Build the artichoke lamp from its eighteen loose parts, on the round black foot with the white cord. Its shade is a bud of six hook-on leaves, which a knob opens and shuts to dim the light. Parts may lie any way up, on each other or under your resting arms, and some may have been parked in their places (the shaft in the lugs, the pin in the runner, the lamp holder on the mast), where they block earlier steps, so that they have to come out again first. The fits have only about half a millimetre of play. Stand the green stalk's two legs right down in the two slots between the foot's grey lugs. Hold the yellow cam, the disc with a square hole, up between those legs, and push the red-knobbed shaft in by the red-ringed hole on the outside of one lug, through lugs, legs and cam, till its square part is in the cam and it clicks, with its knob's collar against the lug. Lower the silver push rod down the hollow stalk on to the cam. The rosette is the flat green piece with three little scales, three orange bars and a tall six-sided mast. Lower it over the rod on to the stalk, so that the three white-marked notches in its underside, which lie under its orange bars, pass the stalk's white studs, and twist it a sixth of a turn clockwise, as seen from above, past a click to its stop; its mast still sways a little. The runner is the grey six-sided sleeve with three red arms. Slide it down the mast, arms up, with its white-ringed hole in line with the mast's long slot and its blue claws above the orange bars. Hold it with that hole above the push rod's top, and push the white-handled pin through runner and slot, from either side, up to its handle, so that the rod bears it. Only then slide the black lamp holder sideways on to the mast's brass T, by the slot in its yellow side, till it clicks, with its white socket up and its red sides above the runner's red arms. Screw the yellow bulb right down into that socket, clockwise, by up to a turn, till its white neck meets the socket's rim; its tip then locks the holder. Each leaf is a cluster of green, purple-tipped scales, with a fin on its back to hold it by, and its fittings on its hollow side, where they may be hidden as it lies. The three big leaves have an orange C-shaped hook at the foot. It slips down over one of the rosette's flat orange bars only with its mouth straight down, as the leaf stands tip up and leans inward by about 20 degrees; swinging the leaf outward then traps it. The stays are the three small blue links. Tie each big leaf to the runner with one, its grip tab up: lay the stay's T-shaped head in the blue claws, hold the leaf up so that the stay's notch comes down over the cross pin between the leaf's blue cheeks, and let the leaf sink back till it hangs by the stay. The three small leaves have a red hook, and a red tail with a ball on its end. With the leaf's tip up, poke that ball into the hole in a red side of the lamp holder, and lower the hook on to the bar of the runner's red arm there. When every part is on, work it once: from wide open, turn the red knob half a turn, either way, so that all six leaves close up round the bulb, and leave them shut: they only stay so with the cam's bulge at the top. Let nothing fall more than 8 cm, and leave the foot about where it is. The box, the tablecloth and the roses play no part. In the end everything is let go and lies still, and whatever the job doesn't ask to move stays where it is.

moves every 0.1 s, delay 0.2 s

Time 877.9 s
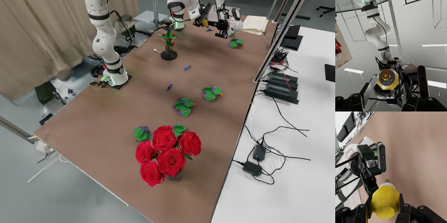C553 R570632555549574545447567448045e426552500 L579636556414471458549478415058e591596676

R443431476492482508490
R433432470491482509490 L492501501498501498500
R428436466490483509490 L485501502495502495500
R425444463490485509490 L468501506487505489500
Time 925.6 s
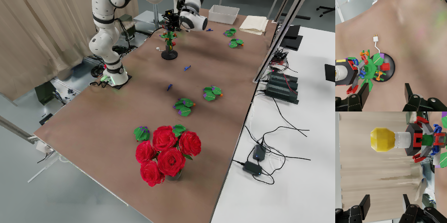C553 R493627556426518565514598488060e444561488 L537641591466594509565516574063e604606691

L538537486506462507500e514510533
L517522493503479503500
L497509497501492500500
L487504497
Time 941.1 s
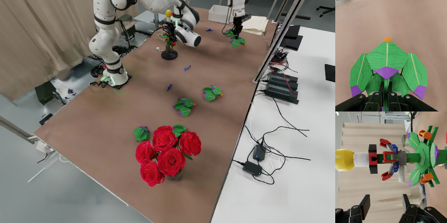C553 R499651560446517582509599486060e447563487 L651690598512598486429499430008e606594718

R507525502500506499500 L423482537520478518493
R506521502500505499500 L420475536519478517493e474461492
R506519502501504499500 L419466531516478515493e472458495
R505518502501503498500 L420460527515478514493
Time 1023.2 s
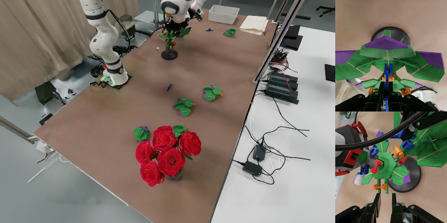C553 R508659561475587543588539474023e420550500 L525661585441580487521500402009e542552698

hold
L498501500500502501491
L497502499500504501491
L497502499500504501491
L498503499500503501491
L499503500
L500503500
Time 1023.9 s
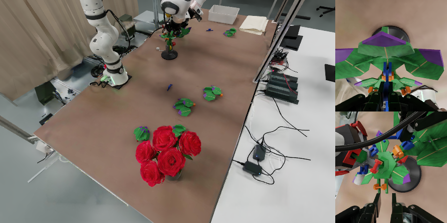C553 R508659561475587543588539474023e420550500 L524661585441580488520499402009e542552698

L501502500
L501502500
L501502500
L501502501
L501503501
L501502501
L501502501
L501502501
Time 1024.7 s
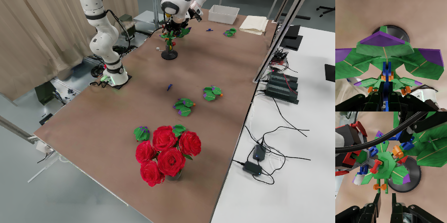C553 R508659561475587543588539474023e420550500 L524661585441580488519499402009e543552698

L501502501
L501502501
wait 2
L502501501
hold
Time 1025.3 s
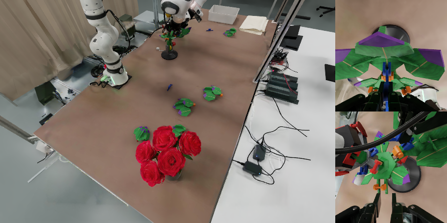C553 R508659561475587543588539474023e420550500 L524661585440579488518500402009e543552697

hold
hold
hold
hold
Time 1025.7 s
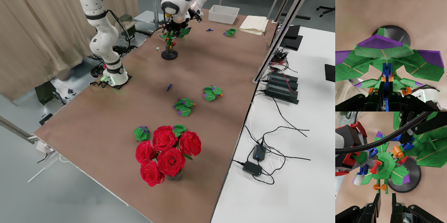C553 R508659561475587543588539474023e420550500 L525661585440579489518500402009e543552697

hold
hold
hold
L500500501
hold
hold
hold
hold
hold
hold
hold
hold
hold
hold
hold
L499500502
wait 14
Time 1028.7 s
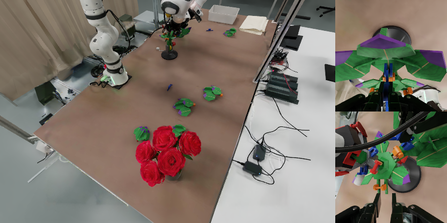C553 R508659561475587543588539474023e420550500 L525661586441580489517500402009e543552697

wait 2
L498501498
L497502498
L496503498
L496503497
L497503497
L497503497
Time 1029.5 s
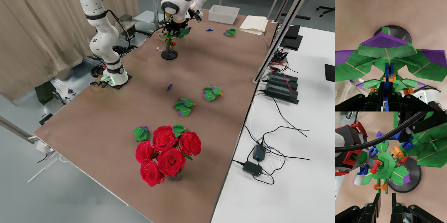C553 R508659561475587543588539474023e420550500 L524662586441580490517500402009e543552697

L497503497
L497503497
L497503497
L497503497
L497502498
L496502498
L496502498
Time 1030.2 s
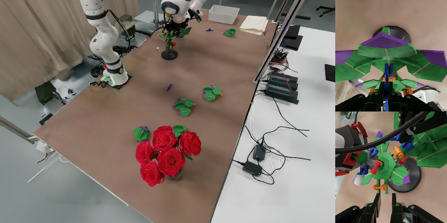C553 R508659561475587543588539474023e420550500 L524662586441580489518500402009e543552697

L496502498
L496502498
L497502498
L497502499
L498501498
L499500498500501501491
L501499498
L502498498500502502491
L502498498
L502498498
L502498498
L502498498
L502498498
L502498498
L502498498
L502498498
L503499499
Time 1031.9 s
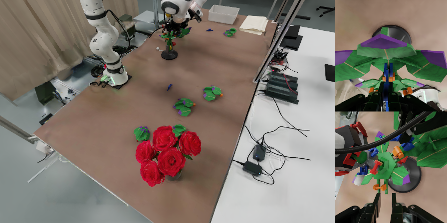C553 R508659561475587543588539474023e420550500 L524662585439579490517500401009e544552696

L504499500
L504499501
L504499502
L504499502
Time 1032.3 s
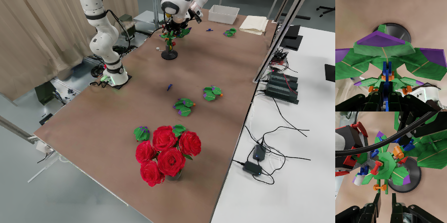C553 R508659561475587543588539474023e420550500 L524661584438578490516500401009e545553696

L504499502
L504499502
L503500502
L503500502
L502500502
L501500503
L501500503
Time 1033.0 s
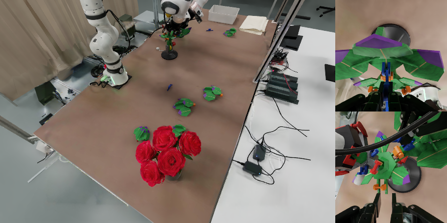C553 R508659561475587543588539474023e420550500 L525661584439578490516500401009e545553696

L501500503
L501500503
L501500503
L501500503
L500500503
L500500502
L500500502
L500500502
L500500502
L498501502
L497502502
L496503502
L494505501
L495505501
L495505501
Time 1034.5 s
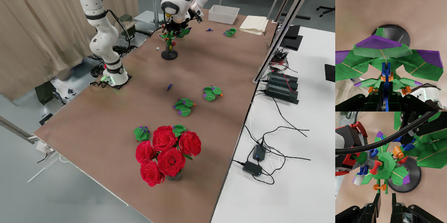C553 R508659561475587543588539474023e420550500 L524661584439579490516500401009e545553696

L497504501
L497504501
L497504501
L497504501
L497504501
L497504501
L497504501
L497503501
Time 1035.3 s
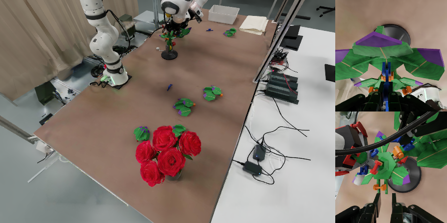C553 R508659561475587543588539474023e420550500 L524662584439579490516500401009e545553696

L496503501
L496502501
L496502501
L496502501
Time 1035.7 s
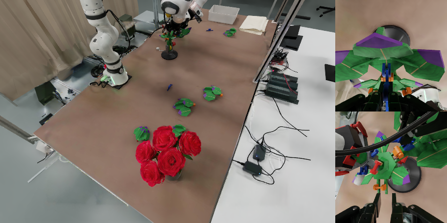C553 R508659561475587543588539474023e420550500 L524662585440579490516499401009e544553696

L496502500
L496502500
L497501500
L497501500
L497501500
L497501500
L497501500
L497501500
L497501500
L497501500
L498500500
L499499501500500502491
L500497502500499503491
L501496502499499504491
L501496502499499504491
L501497502499500503491
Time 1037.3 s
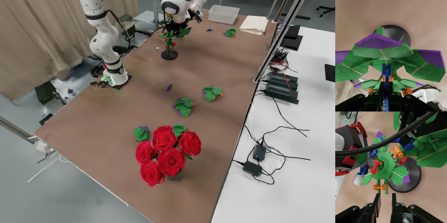C553 R508659561475587543588539474023e420550500 L524662585440579489517500401009e544553696

L501497503
L501497503
L501497503
L501497503
L501497503
L501497503
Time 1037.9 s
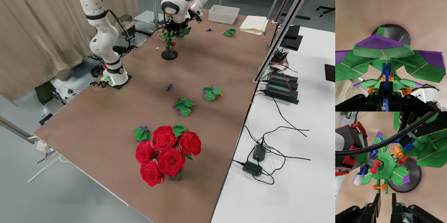C553 R508659561475587543588539474023e420550500 L524662585439578489518500402009e544553696

L501497502
L502497502
L502497500
L504495497
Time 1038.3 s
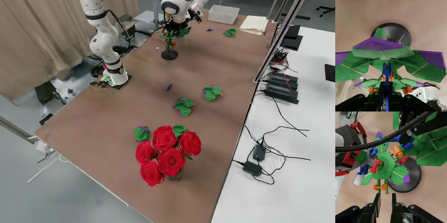C553 R508659561475587543588539474023e420550500 L523662586437577490517500401009e544552696

L505494495
L505494495
L505494495
L505494495
L505494495
L505494495
L505494495
L505495495
L504496496
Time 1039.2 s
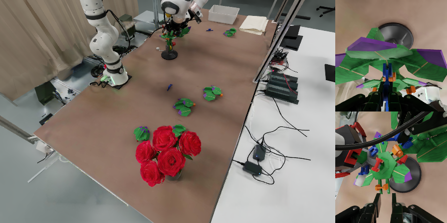C553 R508659561475587543588539474023e420550500 L523662586437577489517500401009e544552697

L502498498
hold
hold
hold
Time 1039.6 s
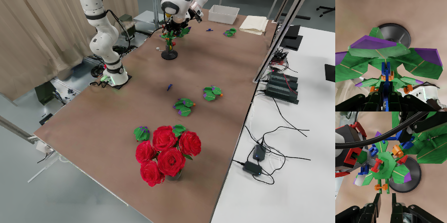C553 R508659561475587543588539474023e420550500 L524661585438577488517499401009e544552697

L499501499
L498502499
L497503499
L495504498
L495504498
L495504498
L495504498
L495504498
L496504498
L497504498
L498504498
L498504498
L498504498
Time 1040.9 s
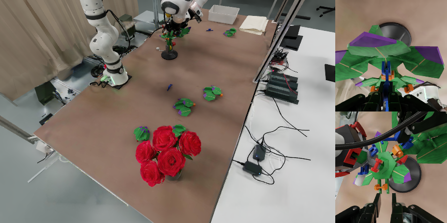C553 R508659561475587543588539474023e420550500 L524661585438577489517499401009e544552697

L498504499
L498503499
L497503500
L497503500
L497503500
L497503500
L497503500
L497503500
L497502500
L497502500
L498501500
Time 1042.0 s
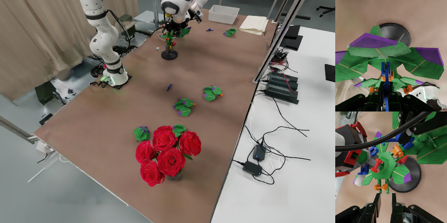C553 R508659561475587543588539474023e420550500 L524662585438577488517499401009e544552697

L498501500
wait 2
L499500502500498505491
L498499505499495510491
L500500505499496509491
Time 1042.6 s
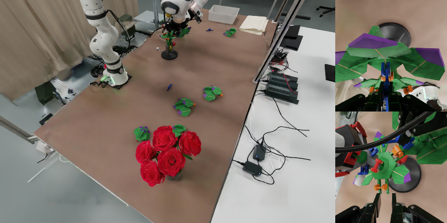C553 R508659561475587543588539474023e420550500 L523662585437577488518499402009e545553696

L503501506499499506491
L504500505
L503500505
L502499505
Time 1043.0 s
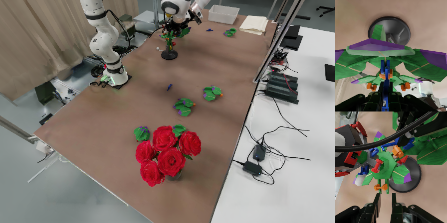C553 R508659561475587543588539474023e420550500 L522662584432572484523500403009e545553696

L501498506
L501498507
L502499508
L502500508
L503501508
L504501507
L504502506
L504501505
L504500504
L503499505
L502498505
L502499506
L503499507
L503500507
L503500507
L503500506
L503500507
L503500506
L503500506
L503500506
L503500506
L503500506
L503500506
L504500505
L503500504
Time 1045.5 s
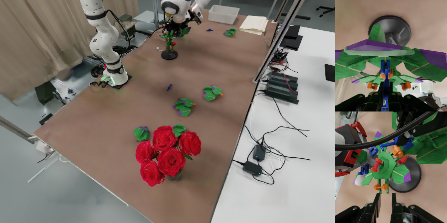C553 R508659561475587543588539474023e420550500 L522662585432571485521500402009e545553696

L504500503
L504500503
L504499501
L505497500
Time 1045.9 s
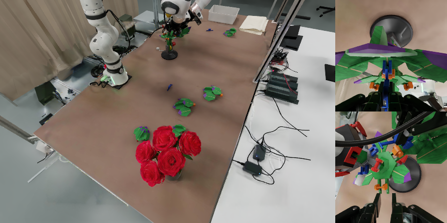C553 R508659561475587543588539474023e420550500 L522663586431571486520501402009e546553696

L504497500
L504497500
L504497500
L504497500
L504497500
L504497500
L503497499
L503497499
L502497499
L502497499
L502497499
L502497499
L502497499
L502497499
L502497499
L501497499
L501498500
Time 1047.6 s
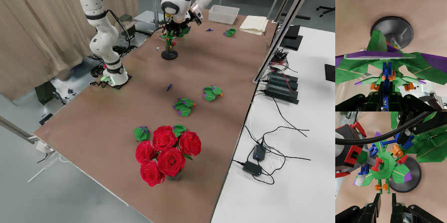C553 R508659561475587543588539474023e420550500 L523663586431571486521500402009e546553696

hold
hold
hold
hold
